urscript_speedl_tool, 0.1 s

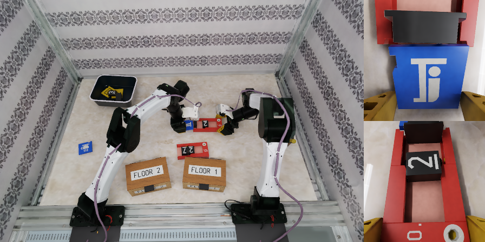R 150 877 569, -76 65 1, 2 1 100, 70. L -22 877 569, 26 96 -3, 2 -3 -100, 56. Camera 893, -2 83 56, 100 3 0

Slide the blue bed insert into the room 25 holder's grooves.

speedl(in_tool([0.000, 0.000, 0.000, 0.00, 0.00, 0.00]), a=5) # right
rq_move(87) # right
speedl(in_tool([-0.005, -0.006, -0.001, 0.00, 0.00, 0.00]), a=5) # left
rq_move(122) # left
